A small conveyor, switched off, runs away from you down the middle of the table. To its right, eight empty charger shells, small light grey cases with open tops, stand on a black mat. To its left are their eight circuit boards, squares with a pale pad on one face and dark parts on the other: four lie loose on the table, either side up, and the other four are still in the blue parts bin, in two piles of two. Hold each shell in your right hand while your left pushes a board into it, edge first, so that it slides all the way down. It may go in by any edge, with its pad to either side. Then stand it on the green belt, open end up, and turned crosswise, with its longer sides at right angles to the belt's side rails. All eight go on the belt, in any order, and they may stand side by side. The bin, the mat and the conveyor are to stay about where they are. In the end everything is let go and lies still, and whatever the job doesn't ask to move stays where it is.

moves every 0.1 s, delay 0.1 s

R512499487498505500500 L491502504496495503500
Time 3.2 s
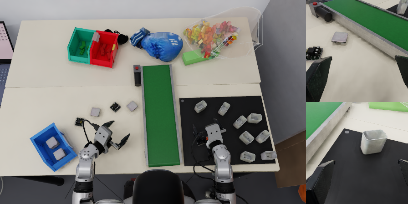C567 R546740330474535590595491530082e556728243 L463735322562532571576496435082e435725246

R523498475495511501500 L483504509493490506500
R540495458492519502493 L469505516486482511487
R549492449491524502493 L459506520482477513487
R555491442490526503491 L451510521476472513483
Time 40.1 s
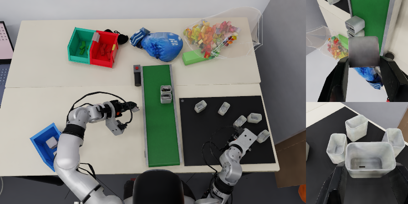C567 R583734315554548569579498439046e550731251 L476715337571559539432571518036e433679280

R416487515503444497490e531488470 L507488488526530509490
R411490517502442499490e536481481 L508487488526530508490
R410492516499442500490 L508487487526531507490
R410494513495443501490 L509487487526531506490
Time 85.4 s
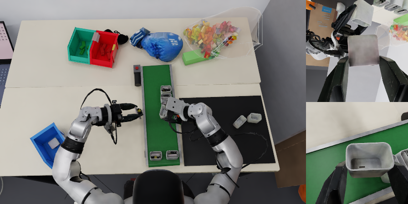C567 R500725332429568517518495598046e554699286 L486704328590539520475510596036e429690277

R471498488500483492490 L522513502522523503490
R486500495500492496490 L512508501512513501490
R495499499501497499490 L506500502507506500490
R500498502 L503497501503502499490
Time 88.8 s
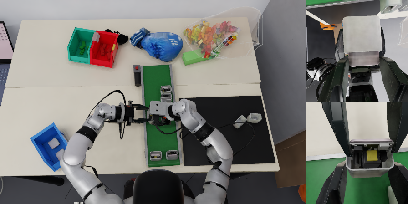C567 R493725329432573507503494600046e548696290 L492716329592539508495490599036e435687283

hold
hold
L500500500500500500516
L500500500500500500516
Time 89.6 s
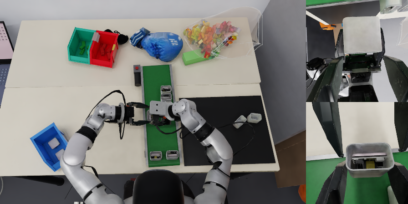C567 R493725329432573507503494600046e548696290 L492716329592539508495491599050e435685283

hold
L488496502494496507500
L477492504488493514500
R500500500499509499490 L460489506479480518500
R501500501499518499490 L449490507473469518500
R502500501499530500490 L443494508471458512500
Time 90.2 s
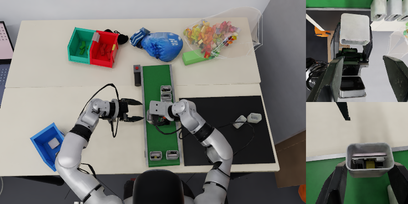C567 R492725329434574512511494599046e547698289 L479710332580557518474505597050e433678280

R504499502499537500490 L446498508472453506500e494478484
R504498501499537500490 L447500508475450499500e492485484
R506497502499534499490 L450500508478449495500
R509498504500530499490 L450503508481448491500
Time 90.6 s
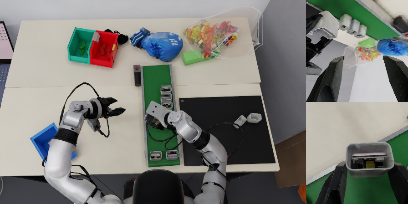C567 R492725329443573538551495586046e544703288 L460708336560567544425527560050e430671273

R510499504500527499490 L454499508485449489500
R506501499498523500490 L457496507488449486500
R501501497497521501490 L459498506489449484500
R501502498498524502490 L461499504491450482500
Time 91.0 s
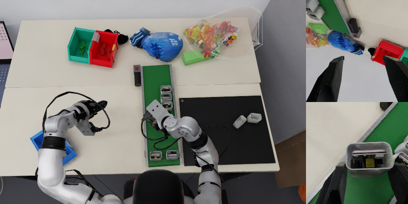C567 R494725331460573555576493565046e539707288 L442707338533569564410544499050e426671268

R503501501499527502490 L463500504492450480500
R503500505501534503490e491509495 L464504500492450478500
R503500508503540503490e493505498 L464506498493450477500
R499505515510536506490 L465508494494451476500
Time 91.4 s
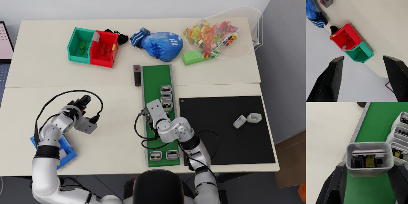C567 R496724334482571568595495530046e534712286 L429707339507570572440560447050e423673263

R496508523517530507490 L466510492495451475500
R497516521516518504490 L467512489497451474500
R499522514511510501490 L467513486498451473500
R500525505506503499490 L468514483499451472500
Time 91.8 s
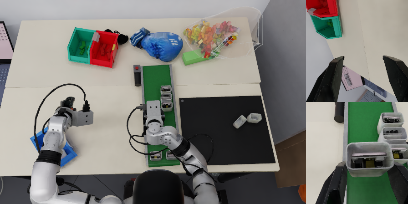C567 R495730340498560580600500502046e531715284 L417710335487573567500568426050e422673260

R498523502503500499490 L470514481500452472500
R496519500 L472515479502452472500
R497516499 L473516476502452472500e498506499
R497513498 L475517474503452472500e498507499
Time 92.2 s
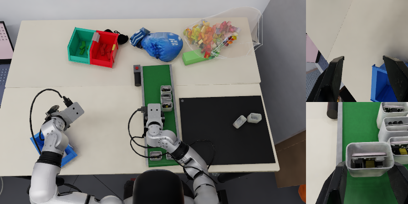C567 R495738341499559581600500501046e532718281 L407716328478580556563556445050e422674259

R497511498 L476514475504452472500
R497510498 L479510478506452473500
R497509498 L478515476505451473500
R497507498 L479521474503451474500
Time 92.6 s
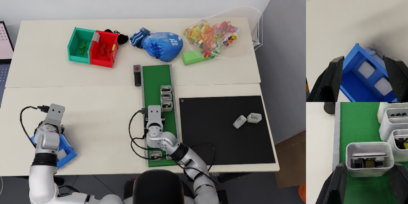C567 R496741341500559581600500500046e532719280 L400721320474585547593535489050e421676259

R496506498 L480523475502451474500
R496504497 L484526477498455477500
R496503497 L486528479496458479500
R497501497 L491524484494471485500
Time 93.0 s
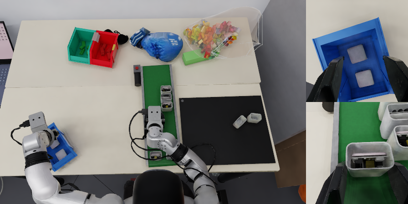C567 R496742341500559581600500500046e532720280 L394731311479593531588504547050e422679263

R496501498 L493518488494482490500
R496501498 L493510490494492497500
R497501498 L492505491496496501500
R497501498 L493502492497498502500
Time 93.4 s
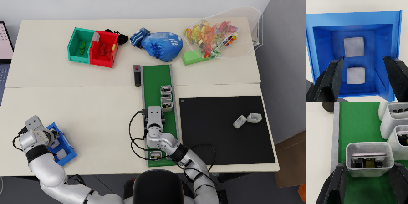C567 R496742341500558581600499501046e532720280 L394735310485596525580497559050e424681269

R497501498e497503497 L495503494498499502500
R497501498 L495502494498499502500
R499501498 L496502495
L497501497e500505501
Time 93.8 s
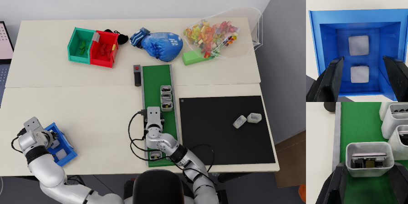C567 R495742340499558582600499502046e532720279 L393735309484596524580499560050e424682269

L497501498
L498500498
hold
hold
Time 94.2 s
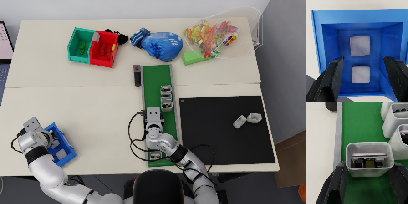C567 R495742340499558581600499502046e532720279 L392735308483596523580500560050e424682269

hold
hold
hold
hold
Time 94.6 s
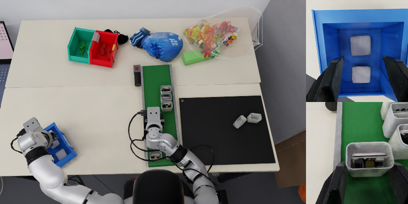C567 R495742340499558581600499502046e532720279 L393735308484596523580499560050e424682268

hold
hold
R500501500500500500514 L499503500
R500501500500500500512 L499506500
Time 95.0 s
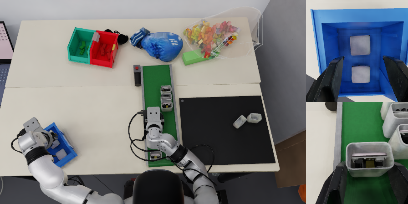C567 R495742340499558581600499502048e532720279 L393735308484596523580499560050e424683268

R500489498501501500509 L499514500499499500500
R500476496 L500521501
R503459490503501501500 L500525502
R507449486503502502500 L500525502
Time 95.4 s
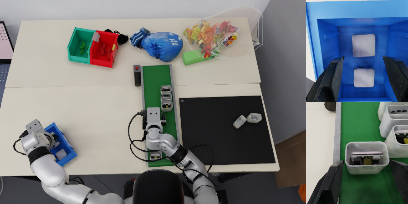C567 R496737338501558581600498501058e533721279 L392742307483596520580502561050e424686269

R529460487509507501500 L500521504
R551476490514513500500 L500517504
R564491493518517499500e529522470 L500512504e500513500
R564493496520519499500e527520465 L499510501e500512499
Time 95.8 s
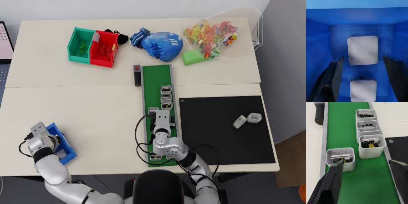C567 R510730333512549586599497488058e539724274 L393750308484596521579500561050e424690270

R565495499519519498495 L498504502501499501492
R567495500517519497495 L498498503502499501492
R565497499513519498500 L499498502501499501476
R566499498510519498500 L500499501501500500479
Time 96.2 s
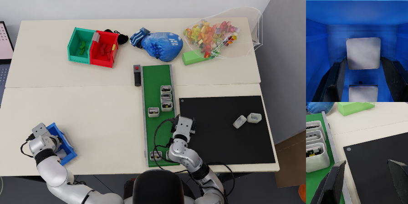C567 R534732332534534588594497465053e548728263 L393751308483596521579500561037e424692269

R567500498507519499500e514501480 L499498502501500500486
R569502497505519499500e512500482 L499499501501500500487
R570503496503520500495 L499489500500500500487
R571504496502520500495 L500480500
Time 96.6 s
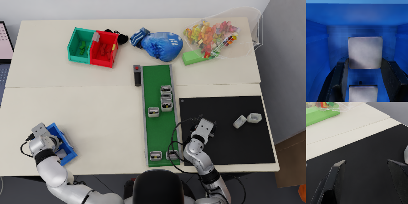C567 R553734331550530581585499448052e553728257 L393751308483596522579499561037e424691269

R568504496500519500500 L500468500
R564505496499518501500 L501463499
R552505496499514502500 L501468498
R542503497500512502500 L501476496
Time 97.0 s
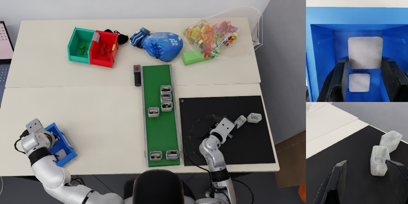C567 R575736329566531568572497431049e557727255 L393739310484596525579498561037e424686269

R525499498501507501500 L500489496
R513497499501503500500 L499496496
R506496500 L499501497
R505496500
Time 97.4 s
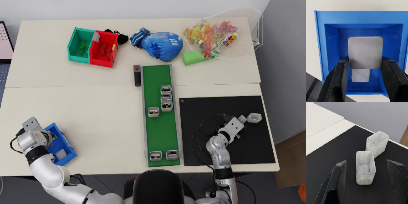C567 R583737329570533563567498426049e558726256 L392734308483596523579499561037e424683269

R504496500
R504496500
R503498500
R502498500
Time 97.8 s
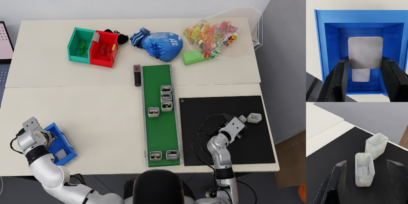C567 R583737329571532563567498426049e558725256 L392735308483596522579499561037e424683270

hold
hold
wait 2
R501509502 L500497500503500503490
R502518504 L500495501506500505490
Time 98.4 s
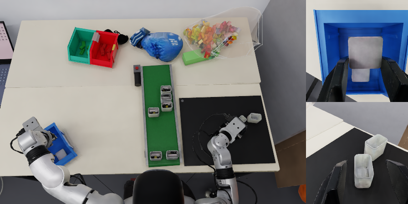C567 R584737329571532563567499425049e558726256 L391735307481596520578503562037e423684267

R503526505 L506489508512504506490
R502528506 L511484516516506508490
R502523505 L513479519518509511490
R502518504 L514468527524512514490
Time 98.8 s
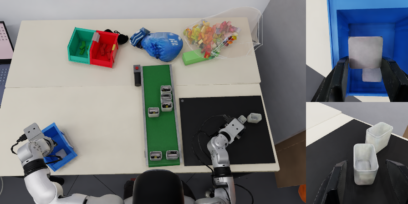C567 R585745330571533562566499425049e556726257 L391737303474593524580507559037e419686257

R500511503 L517457536528521521490
R498507503 L523458537527527527490
R497503502501499499487 L530456543526533531490e499515480
R497501502501499499486 L532459541523535534490e500515487
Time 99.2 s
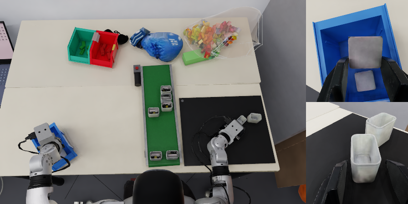C567 R586750330571533562566499425043e555727257 L399730312463574556591517537037e418689245

R497500502500499499473 L531465536518534538490
R497501502499499500479 L532471532515534539490
R496501502499499500487 L536478530512533539490
R497501501500499500487 L538481529510532540490
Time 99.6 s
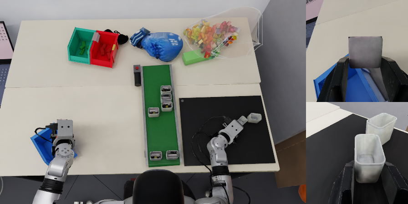C567 R586750331571532562566499425029e555727257 L409721323465546582585553506037e418691245

R496488499500499500487 L542483526509530541490
R495475498 L544486522508529542490
R485458497500494501490 L546489516507527543490
R477448496500489502490 L547490512505526544490
